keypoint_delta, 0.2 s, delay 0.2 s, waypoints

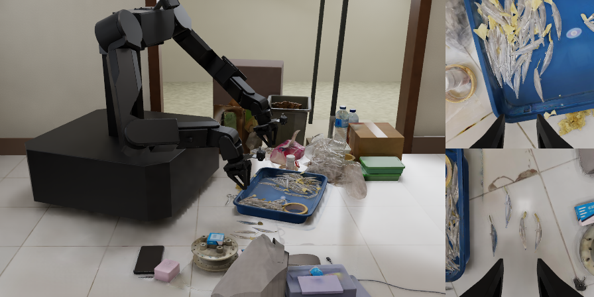R 76 696 1550, 34 93 -10, -34 2 -94, 30. L 203 699 1976, 31 94 -14, -56 6 -83, 28. Camera 876, 0 34 94, 100 0 0

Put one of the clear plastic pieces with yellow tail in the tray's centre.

R494503499499501503496500494 L499501499498500498502499506
